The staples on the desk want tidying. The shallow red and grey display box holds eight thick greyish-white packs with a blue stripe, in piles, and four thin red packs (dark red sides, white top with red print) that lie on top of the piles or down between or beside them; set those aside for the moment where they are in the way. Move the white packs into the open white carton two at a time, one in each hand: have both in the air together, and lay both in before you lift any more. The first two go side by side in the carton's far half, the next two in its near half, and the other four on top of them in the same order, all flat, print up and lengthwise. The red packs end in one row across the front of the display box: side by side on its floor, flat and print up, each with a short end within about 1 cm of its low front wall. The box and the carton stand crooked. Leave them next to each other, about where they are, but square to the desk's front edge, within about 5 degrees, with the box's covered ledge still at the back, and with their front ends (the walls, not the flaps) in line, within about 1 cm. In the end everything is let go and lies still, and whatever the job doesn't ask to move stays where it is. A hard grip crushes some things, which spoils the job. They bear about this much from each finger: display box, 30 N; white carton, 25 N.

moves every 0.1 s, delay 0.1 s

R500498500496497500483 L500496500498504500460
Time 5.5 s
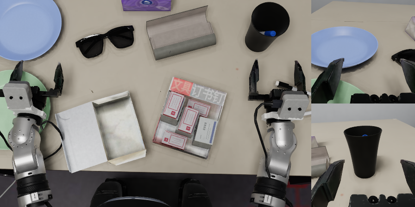C575 R564702329505499600600502495082e548697241 L434710332508513599600494492081e441702243

R500496499493494500483 L501492499496509501460
R499490495487490499490 L501483496492515501460
R497486491484487500500 L502475493491518501477
R496483486482485499500 L502469489490520502489
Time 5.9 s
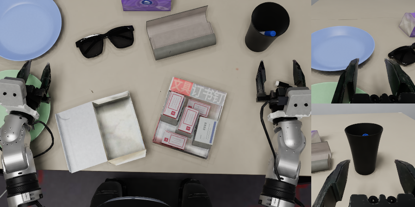C575 R564700328498510600600500502066e552695240 L434708331520520596598496481033e436699244

R497483484482485499500 L503468486490521502500
R497482482482486498500 L502468484490520502500
R495482481483487498500 L502468484490520502500
R488486480483487497500 L501474484490520503500
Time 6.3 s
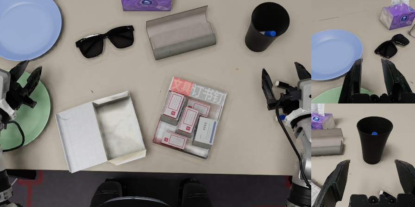C575 R563695323481532593598499520066e562688238 L435697326542533585590497457027e426690245

R483488480483486497500 L500481484490520504500
R475492481483486495500 L501492483490519505500
R469497480483486494500 L501497483491519506500
R465501479483486493500 L503499483492519507500
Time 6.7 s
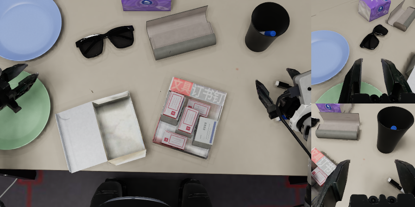C575 R556691317469551580593499537066e568680240 L436692321559545567576495436027e420680248

R465501479483487492500 L503499484493519508500
R466502481483487491500 L505499484493519509500
R466503482483488490500 L505499484494519509500
R468505486483488489500 L505500484494519510500
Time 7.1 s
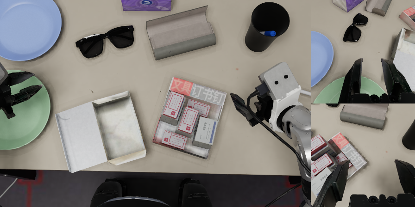C575 R542691311462568563585499553066e569674248 L439692315569556546558495419027e419674251

R468506490483488489500e488477535 L505499484495519510500
R469507493483488488500e486472534 L505499484496519511500e497481505
R469508494483488488500 L505499484496519511500e497481504
R469508494483488487500 L507498483497519510500
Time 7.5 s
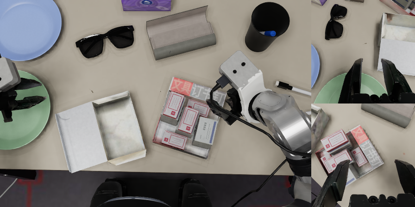C575 R529690310463582544574497567066e564665260 L442692309569568525537497407027e419669254

R469509495484489486500 L509500484497520510500
R470508495485489485500 L507498488499519511500
R470507496486489485500 L507498491499520511500
R475505498487490485500 L508501494498519510500
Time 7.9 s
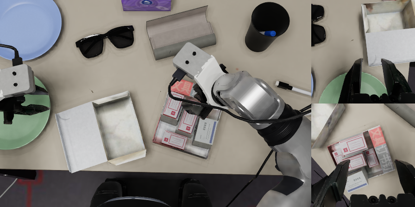C575 R516692308472593524560498580066e554654272 L446692304563577507512498401027e419662256

R481504502489491484500 L505502496498519511500
R490504503491490484500 L504504497499518511500
R496505504492490484500 L504505497499518511500
R502505505495490486500 L506505498500518510500
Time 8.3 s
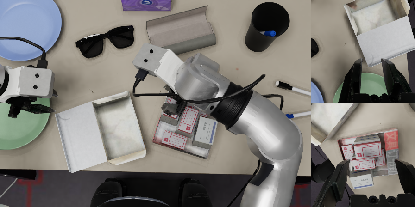C575 R508693307488599506546501589066e540644277 L449692302551585492486499401027e421654261

R503504506497489488500e475486499 L506502500502518510500
R504500506499492493500e487490498 L506501501503518510500
R501499505500494498500 L506499502505518510500
R499497505 L507498503506519510500
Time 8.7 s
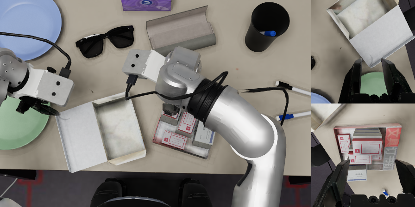C575 R508696307501600499534501594066e532640278 L452693301537591482463497407027e425650265

R498495506 L507497503507519510500
R499495506 L509496505508520509500
R498494505 L508496505509519509500
R499494505 L508495506510520508500
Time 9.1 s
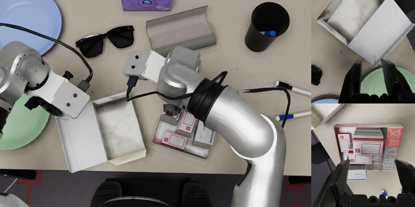C575 R509696307501600498531501595066e532640278 L455694300522596480442497419027e428648267

R499495505 L508494506511520508500e509485504
R498495504 L507494507511520507500e508484503
R499497502 L504496505510519507500
R499498501 L501502504510519506500
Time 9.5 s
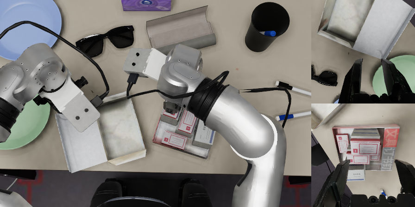C575 R508695308500600500533500595066e532640278 L457693300508599487423498436027e431644269

L501502506512520505500
L501502507511518503500
L500502507509516502500e503493500
L500502507507513501500e504493501
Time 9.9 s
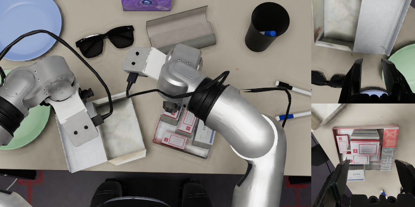C575 R508695308500600500533500595066e532640278 L458696300500600496410499457027e431643269

L499502506504512501500
L500502505503511500500
L501498507503507499500
L501497507503503499500
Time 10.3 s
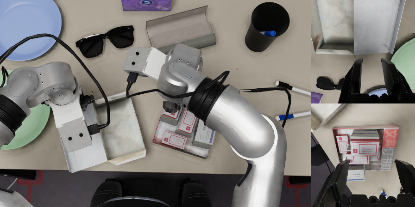C575 R508695308500600500533500595066e532640278 L457698300499600497405498469027e432643269

L501495507503500499500
L501495507503499499500
L501495507503499499500
L501495507503499499500
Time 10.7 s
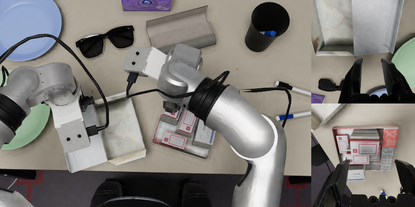C575 R508695308500600500533500594066e532640278 L457698300499600497404498471027e432643269

L501495506503499499500
L501497504
L501498503
L500498502
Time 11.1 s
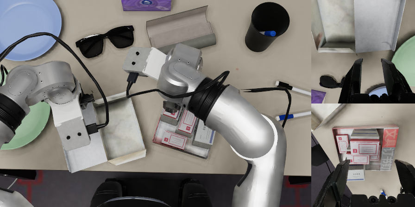C575 R508695308500600500533500594066e532640278 L457697301500600499404500471027e432643269

hold
hold
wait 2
R499504494500501500500
R497508488500502500500
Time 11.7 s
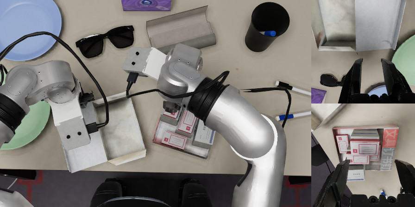C575 R508695309501600501532499595066e533641278 L458697302500600500404500471027e432643269

R497517488
R498523492
R499525497
R497525497
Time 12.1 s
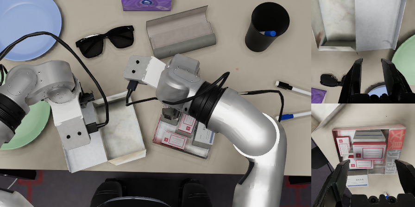C575 R508701306501600501535499594066e534644279 L458697302500600500404500471027e432643269

R497517498
R497510499
R498504499
R498503498
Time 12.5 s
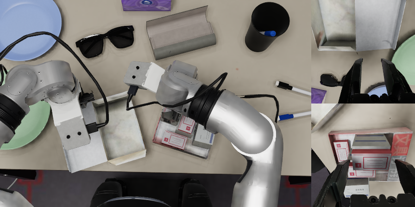C575 R508707306501600501534499594066e534648279 L458697302500600500404500471027e432643269

R498501498
R498501498e498497500
R498501498499500501473
R499501498499501500473
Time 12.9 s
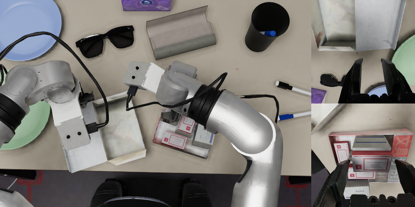C575 R508707306500600501534499594060e534648279 L458697302500600500404500471027e432643269

R501501500500501500484
R501500500500500499487
R500500500500500500487
R500500500500500500487
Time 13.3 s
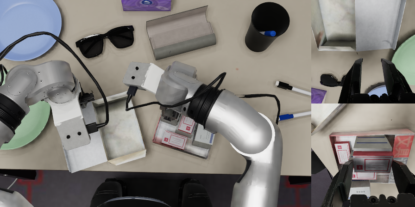C575 R508707306501600500534499594052e534647279 L458697302500600500404500471027e432643269

R500494500
R500489500
R507488503
R514491504
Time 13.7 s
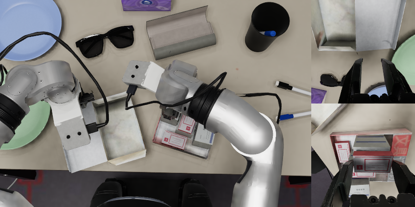C575 R508705306500600501535499594052e534646279 L458697302500600500404500471027e432643269

R526496510
R534498514501498499490
R537499516501497499490
R538500516501496499490
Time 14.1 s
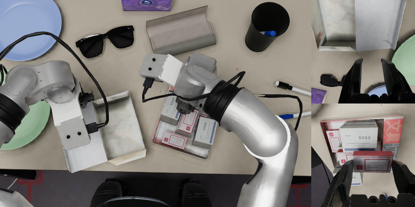C575 R517703308500600500535500594052e539644278 L458697302500600500404500471027e432643269

R539500517500497499490
R539500517
R531505513
R524509510501498499490
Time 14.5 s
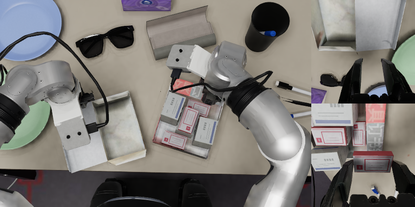C575 R529704313499600499533501594052e544644276 L458697302500600500404500471027e432643269

R514516506
R508519504
R504519502
R501515502
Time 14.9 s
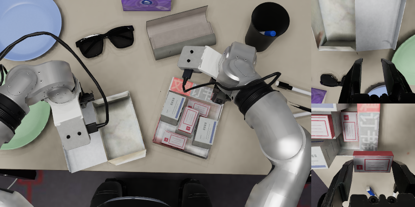C575 R533709314500600499532501595052e546647276 L458697302500600500404500471027e432643269

R500511502
R500507502
R500506502
R500507502
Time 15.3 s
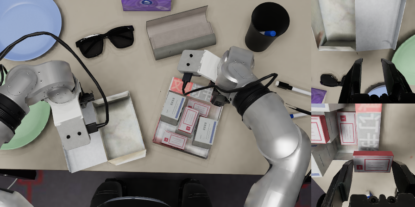C575 R534713314500600499531501595052e545650276 L458697302500600500404500471027e432643269

R500508502
R500508502
R500506502
R500503502
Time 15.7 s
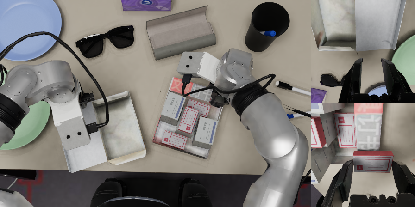C575 R534716314500600499531501595052e545652277 L458697302500600500404500471027e432643269

hold
hold
hold
R500500501500500499514
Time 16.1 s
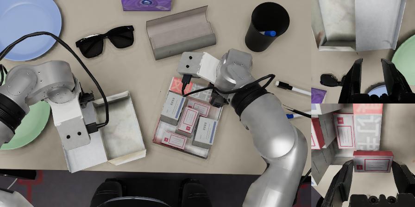C575 R534716314500600499531501595052e545652277 L458697302500600500404500471027e432643269

R500500501500500500511
R501500500500500500507
hold
hold
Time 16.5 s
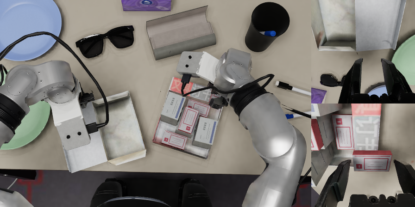C575 R534716315500600500531500595063e545652277 L458697302500600500404500471027e432643269

hold
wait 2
R500482500
R500463500
R499463498
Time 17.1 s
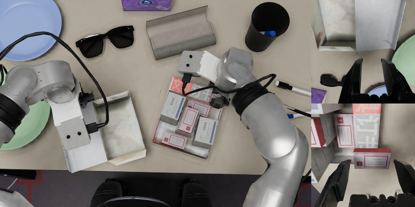C575 R534713315500600500531500595063e545651277 L458697302500600500404500471027e432643269

R498477495
R487492484
R477496477499501499500
R479498480
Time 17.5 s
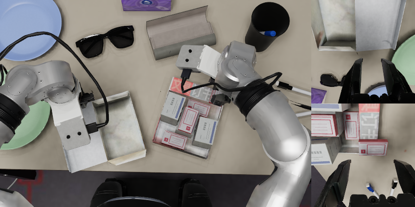C575 R532705313501600500531499595063e546645275 L458697302500600500404500471027e432643269

R477498479
R477499479500501501500
R474498476
R479498481
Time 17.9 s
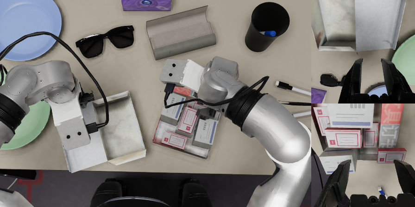C575 R524705306501600500532499595063e546643275 L458697302500600500404500471027e432643269

R482500483499501501500
R484500486
R486500487
R488499489
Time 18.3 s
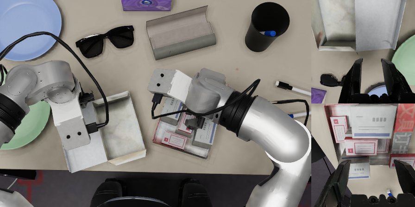C575 R519705301501600501534499594063e545644276 L458697302500600500404500471027e432643269

R491500491
R493503494
R495506496
R496508497
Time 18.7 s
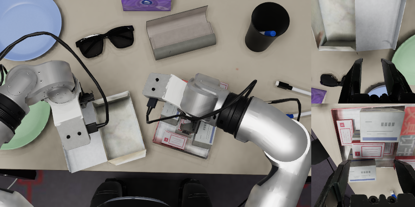C575 R517705299501600500534499594063e545645276 L458697302500600500404500471027e432643269

R496508498
R496506498e496497501
R496503499e496495500
R498502498
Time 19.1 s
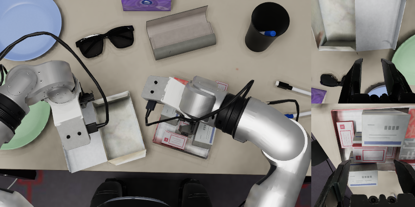C575 R516707299501600501533499594063e544646276 L458697302500600500404500471027e432643269

R499502498
hold
hold
hold
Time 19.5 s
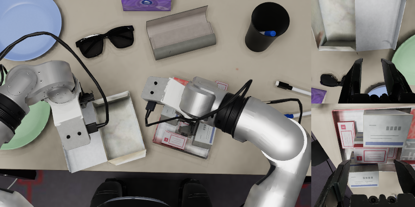C575 R516708299500600500533500594063e544645276 L458697302500600500404500471027e432643269

hold
hold
R499505500
R499510500
R499514499
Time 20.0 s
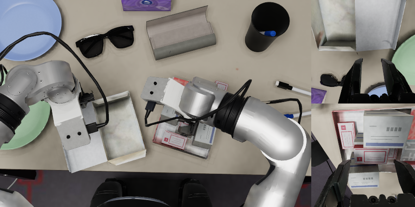C575 R516708299500600500533500594063e544646276 L458697302500600500404500471027e432643269

R500515499
R500510500
R500505500
hold
